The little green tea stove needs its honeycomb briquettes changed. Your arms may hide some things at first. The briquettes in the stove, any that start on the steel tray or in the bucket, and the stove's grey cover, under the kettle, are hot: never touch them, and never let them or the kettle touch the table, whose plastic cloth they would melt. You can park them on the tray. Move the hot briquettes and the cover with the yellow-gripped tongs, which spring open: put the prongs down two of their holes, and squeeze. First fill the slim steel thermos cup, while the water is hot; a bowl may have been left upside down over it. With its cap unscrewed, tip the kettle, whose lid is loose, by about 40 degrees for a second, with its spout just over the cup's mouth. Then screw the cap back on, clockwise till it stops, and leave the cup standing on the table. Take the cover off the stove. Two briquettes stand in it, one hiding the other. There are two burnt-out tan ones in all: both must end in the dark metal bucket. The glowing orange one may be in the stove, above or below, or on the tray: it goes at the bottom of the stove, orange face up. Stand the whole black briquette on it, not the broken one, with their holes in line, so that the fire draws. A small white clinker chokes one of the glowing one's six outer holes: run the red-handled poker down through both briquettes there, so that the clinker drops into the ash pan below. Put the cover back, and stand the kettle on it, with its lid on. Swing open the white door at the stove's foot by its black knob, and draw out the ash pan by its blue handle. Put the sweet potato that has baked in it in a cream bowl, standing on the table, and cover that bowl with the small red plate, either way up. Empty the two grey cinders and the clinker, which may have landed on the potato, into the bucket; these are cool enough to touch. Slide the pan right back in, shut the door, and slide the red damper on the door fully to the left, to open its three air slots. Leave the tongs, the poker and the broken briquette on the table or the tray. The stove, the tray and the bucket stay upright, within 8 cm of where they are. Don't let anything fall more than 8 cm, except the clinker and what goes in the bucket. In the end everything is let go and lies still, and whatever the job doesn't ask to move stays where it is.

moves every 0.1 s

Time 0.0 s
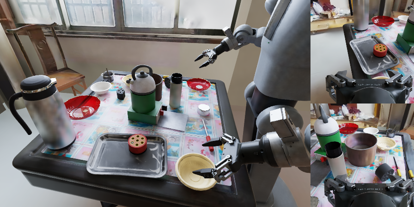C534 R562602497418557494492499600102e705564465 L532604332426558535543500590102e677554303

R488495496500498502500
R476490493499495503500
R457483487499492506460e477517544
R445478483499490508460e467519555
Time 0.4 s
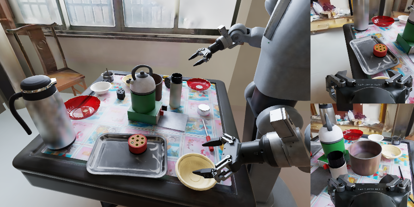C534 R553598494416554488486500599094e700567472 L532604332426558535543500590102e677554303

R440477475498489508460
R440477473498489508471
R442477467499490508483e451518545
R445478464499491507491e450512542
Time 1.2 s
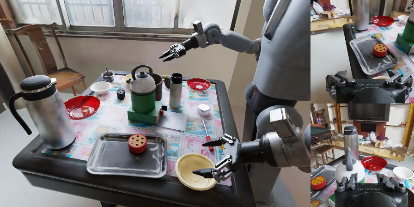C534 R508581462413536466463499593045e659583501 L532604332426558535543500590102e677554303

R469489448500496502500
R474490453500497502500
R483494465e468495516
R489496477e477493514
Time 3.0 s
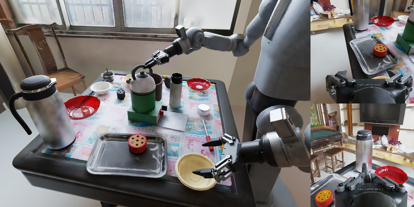C534 R488582439416534457454499589014e629579512 L532604332426558535543500590102e677554303

R500500500500500500485
R500501500500500500488
R500501500500500500488
R500501500500500500488
R501487501
R502474501
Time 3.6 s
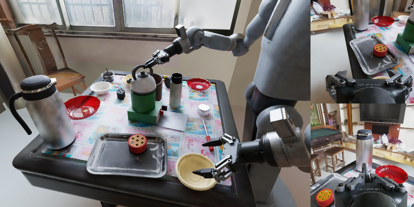C534 R488580439417535457454499589013e629577514 L532604332426558535543500590102e677554303

R509465508501498501490e498477523
R517466514501495501490e507464534
R530480527502492500490
R540490532501490500490
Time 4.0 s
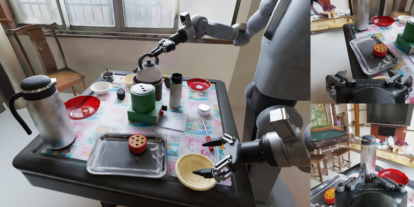C534 R495570443420535451447500585013e632567523 L532604332426558535543500590102e677554303

R546500539502490499490e552428539
R547503539503489499490e549416533
R548505540504489498490
R545506540503491498490
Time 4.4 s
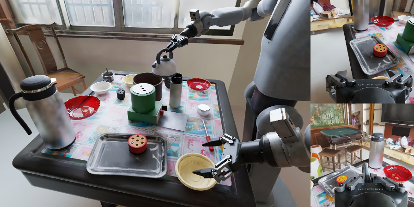C534 R516568460430535438433499574013e651529537 L532604332426558535543500590102e677554303

R528506526503494498490
R532511524504492496490
R542504529501490498490
R544510540505490497490
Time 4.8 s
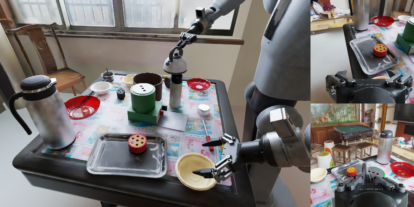C534 R531570470440538430424499564013e648489536 L532604332426558535543500590102e677554303

R538506535503492498490
R526502526502495499490
R518501519501496499490
R508499509
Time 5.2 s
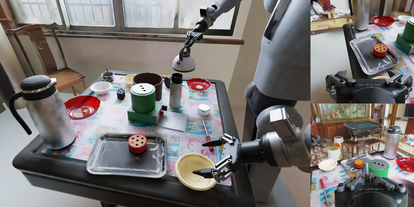C534 R542571478447541426419499558013e649481533 L532604332426558535543500590102e677554303

R501499505
hold
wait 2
R497499495506500497490
R495499491512500493490
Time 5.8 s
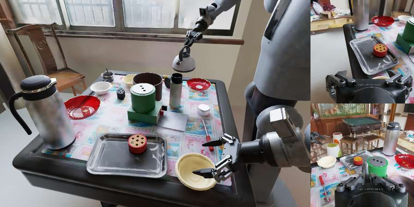C534 R541572479448547429419499559013e648477532 L532604332426558535543500590102e677554303

R494497485515499491490
R495499484517498490490
R495499483517498490490
R494500483517498490490
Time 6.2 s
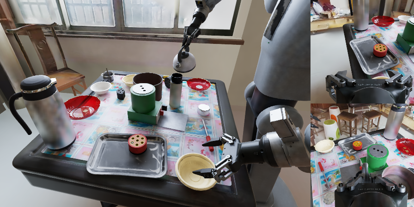C534 R538572475456570443419496558013e643465526 L532604332426558535543500590102e677554303

R494502482517498489490
R493503482518498489490
R494503484514498492490
R496503487510498494490
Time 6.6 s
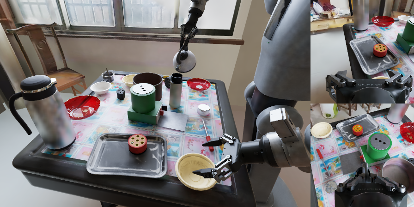C534 R536573469467585459417495556013e631454518 L532604332426558535543500590102e677554303

R499503494505499497490
R500502497
R501502500
hold
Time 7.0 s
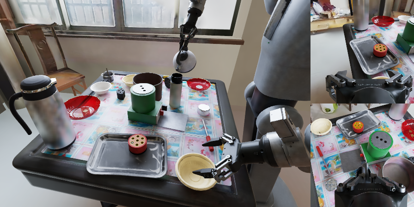C534 R535573468469587462417494555013e630454517 L532604332426558535543500590102e677554303

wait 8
R503498505494500503490
R505495510488501507490
R506494515484502510490
R506492516482501511490
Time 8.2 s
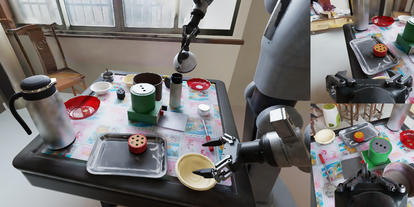C534 R538571471461575447417496555013e640462524 L532604332426558535543500590102e677554303

R506494516481502511490
R505494517481502511490
R505496513482502511490
R502497512483502511490
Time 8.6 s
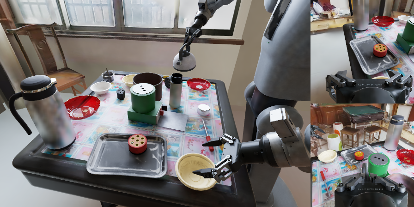C534 R541569476450552430418498557013e650477531 L532604332426558535543500590102e677554303

R495499497487503508490
R486499486491504505490
R477497464495505504490
R471499452498506502490
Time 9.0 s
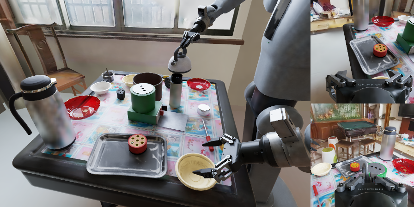C534 R533570469442541430423499564013e652492535 L532604332426558535543500590102e677554303

R470496441498504501490
R470495442498504502490
R479491463497503503490
R475486462495505504490
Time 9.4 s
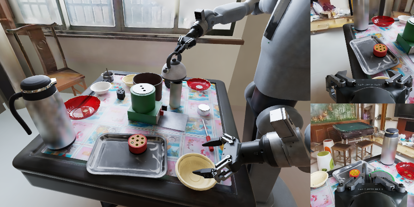C534 R523571451437541434427499568013e652530537 L532604332426558535543500590102e677554303

R468492455499506503490
R467490438497504503490
R466490439498505503490
R467492440498505502490
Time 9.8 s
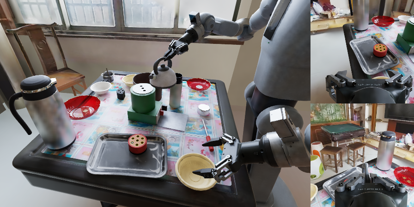C534 R510571431430539440434498575013e635562526 L532604332426558535543500590102e677554303

R469494440497504502490e439538470
R467496442498505502490e436518477
R466502445499505501490
R467504443499504501490
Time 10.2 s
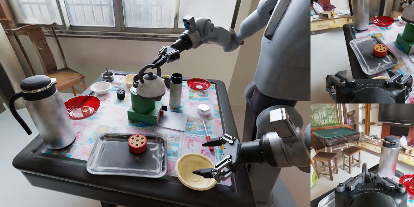C534 R496571409425536445441499581013e611574513 L532604332426558535543500590102e677554303

R466507445499505501490e443513460
R465509446500505501490e448510457
R464512447500505500490
R463517450499504500490
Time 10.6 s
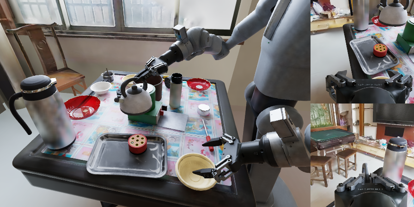C534 R482575387420535451447499585013e592579495 L532604332426558535543500590102e677554303

R462522453499504500490e463500458
R462533463501504500490e467493469
R464540468
R467550478
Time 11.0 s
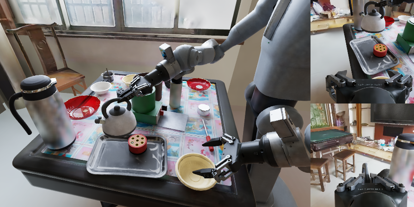C534 R469588372419534453450499587013e581578481 L532604332426558535543500590102e677554303

R469554483
R476552490e489497483
R482547494e492498486
R490543498
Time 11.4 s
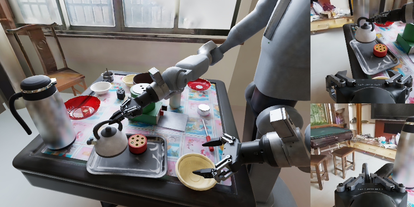C534 R460606367418534453450499587013e578578474 L532604332426558535543500590102e677554303

R495543500
R499539501
R500533502
R499523501
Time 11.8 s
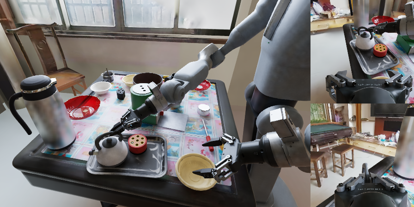C534 R460620367418535454450499587013e579580471 L532604332426558535543500590102e677554303

R500519500
R500510500
R500504501
R500503501
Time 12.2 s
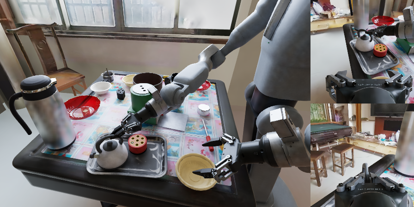C534 R460623367418535454450499587013e580581470 L532604332426558535543500590102e677554303

R500503501
R500503501
R500503501
R500502501
R500502502
R501502502
R501502501
R500502501
R500502501
R500502501
R500502502
R500502502
R500502501
R500502501
R500502501
R500502501500501500533
R500502501500501500533
R501501501500500500528
R500497500499500500510
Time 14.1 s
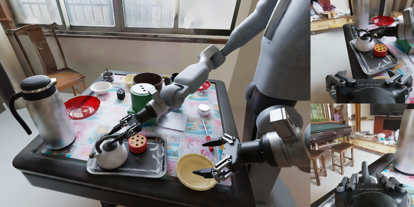C534 R460625367418535454451499587043e580581470 L532604332426558535543500590102e677554303

R500497500
R499497500
R499498500
R499497500
R511493506
R522488512
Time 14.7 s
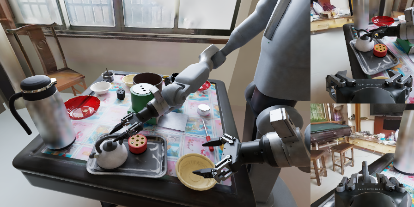C534 R462624369418535454451499587044e581581473 L532604332426558535543500590102e677554303

R531492517504495499500
R533495517508490497500
R533503521515484495540
R533509522520479493540
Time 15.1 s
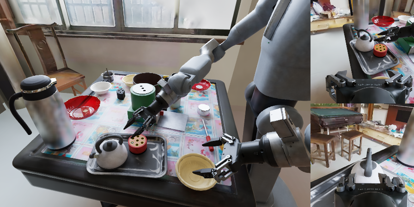C534 R477627376430549448436490576064e583576488 L532604332426558535543500590102e677554303

R540509531522478493529
R547506537522478494511
R554504539520479494500
R555502540518480494500e494449540
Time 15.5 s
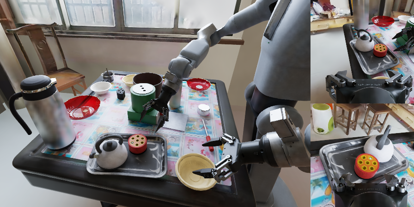C534 R497632391453572448415480548083e580560505 L532604332426558535543500590102e677554303

R556502540518481494500e494447535
R555502541518482494500
R556501540517483495500
R557501541516483495500
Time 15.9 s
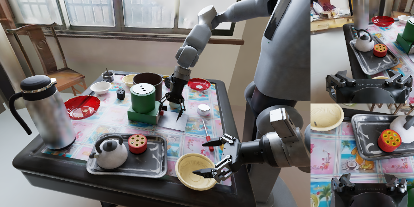C534 R518634406471585457405479524083e579543515 L532604332426558535543500590102e677554303

R558501541516483494500
R557501542516483494500e489437505
R557501542516483495500
R557502542516483495500
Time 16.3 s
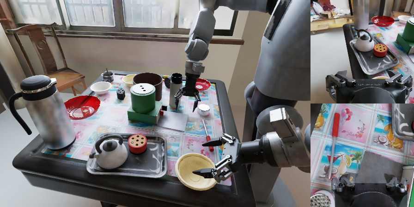C534 R544636425488596475401486494083e575518518 L532604332426558535543500590102e677554303

R559502540515484494500e487448488
R557501540515484494500e484449480
R549500535513486495500
R542500529511488496500
